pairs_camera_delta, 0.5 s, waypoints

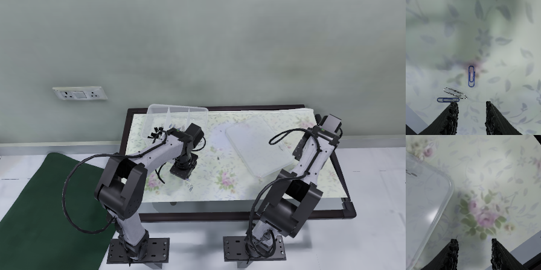R 376 91 899, 21 32 92, 80 48 -35, 30. L -63 151 962, 4 55 83, 47 -75 47, 25. Camera 938, -2 -56 -83

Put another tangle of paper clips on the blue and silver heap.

R: position x=+0 y=+0 z=+0 rotation rx=-0.1 ry=+0.0 rz=+0.0 grip=+1 | L: position x=+0 y=+23 z=+33 rotation rx=+0.2 ry=-0.5 rz=+0.6 grip=+1
